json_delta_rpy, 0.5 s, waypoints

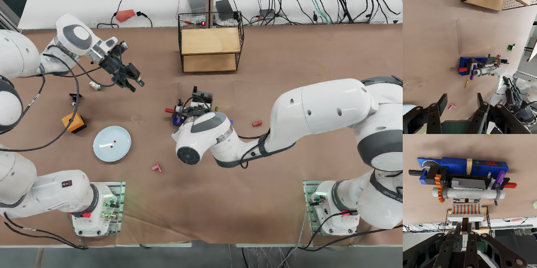R 358 53 220, 76 -6 -65, 11 99 4, 15. L 458 323 219, -38 -60 -70, 1 -76 65, 60. Camera -57 34 1055, 33 2 -94, -1 -100 -2

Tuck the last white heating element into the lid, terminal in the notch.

{"right": {"position": {"x": 8.1, "y": 7.9, "z": 0.0}, "rotation": {"roll": -1.0, "pitch": -5.3, "yaw": -0.7}, "grip": 0.00}, "left": {"position": {"x": 0.0, "y": 0.0, "z": 0.2}, "rotation": {"roll": 0.1, "pitch": -0.3, "yaw": -0.1}}}
